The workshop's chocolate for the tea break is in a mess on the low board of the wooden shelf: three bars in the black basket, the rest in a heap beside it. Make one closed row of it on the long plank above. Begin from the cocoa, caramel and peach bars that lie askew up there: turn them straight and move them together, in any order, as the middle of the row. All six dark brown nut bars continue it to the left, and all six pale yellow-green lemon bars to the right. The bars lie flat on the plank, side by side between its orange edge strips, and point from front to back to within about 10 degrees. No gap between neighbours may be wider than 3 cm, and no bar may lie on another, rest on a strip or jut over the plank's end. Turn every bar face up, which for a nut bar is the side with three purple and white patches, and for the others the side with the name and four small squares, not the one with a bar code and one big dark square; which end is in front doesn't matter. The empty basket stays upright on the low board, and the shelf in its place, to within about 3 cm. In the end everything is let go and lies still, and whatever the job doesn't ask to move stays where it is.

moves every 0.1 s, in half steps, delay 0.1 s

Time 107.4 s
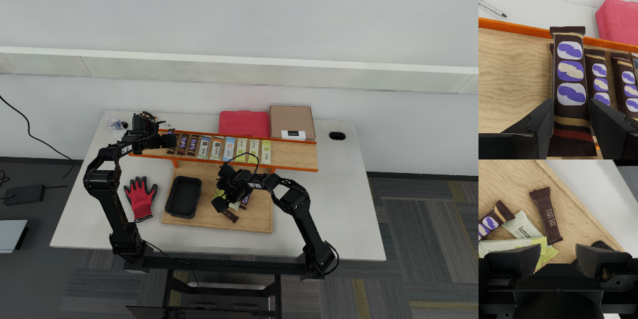C560 R491775352466594498426472438050 L422746419524581554597479488028

R505518488505486484500 L478514505507498516490
R505520492507486484500 L480516503507498516490
R503518490507486484500 L480514503507498516490
R504514492505490488500 L484512503505498512490
R502510496503490490500 L490512501503498512490
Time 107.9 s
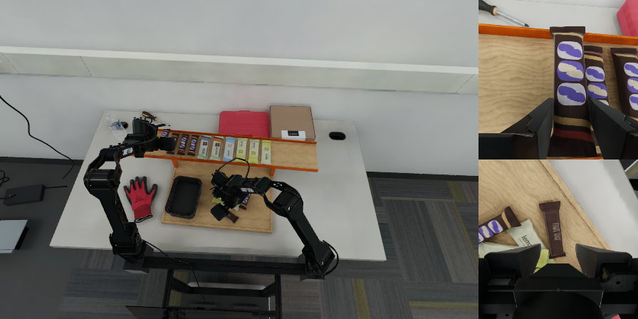C560 R493780349480598500432486428050 L416750420512580559599493489028

R502510500503490488500 L492514498505498512490
R504510500503490488500 L494512500505498512490
R502508498505490488500 L494512500505500510490
R502508498505490488500 L494512500505500510490
R500504500504494492500 L496508498502500508490
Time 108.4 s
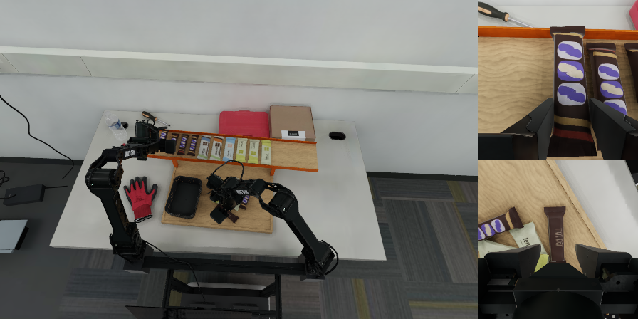C560 R494783348489599501436494423050 L415752420505578562599502489028

L498504498
hold
hold
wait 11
R500526500 L500508502500498496490
R500552500498500500500 L502520502498498492490
